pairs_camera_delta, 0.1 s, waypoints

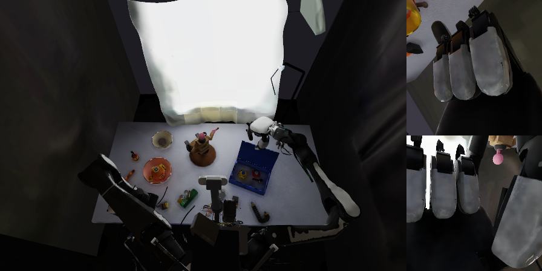R 242 35 1115, -50 66 57, 44 75 -49, 35, tips 33 105 75, 35 44 80, 22 77 10, 38 76 -3, 52 74 -17. L -358 339 1140, 3 4 100, -100 -1 3, 67, tips 30 -114 77, 31 -22 80, 21 -71 12, 36 -70 -1, 51 -70 -13. Camera 1200, -2 -53 -85

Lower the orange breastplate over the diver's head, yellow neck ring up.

R: position x=+0 y=+0 z=+0 rotation rx=+0.1 ry=+0.0 rz=-0.7 grip=+6 thumb thumb_x=+0 thumb_y=+0 thumb_z=+0 index index_x=+0 index_y=+1 index_z=+0 | L: position x=+0 y=+0 z=+9 rotation rx=+0.0 ry=-0.4 rz=+0.0 grip=+6 thumb thumb_x=+0 thumb_y=+1 thumb_z=+0 index index_x=+0 index_y=-1 index_z=+0
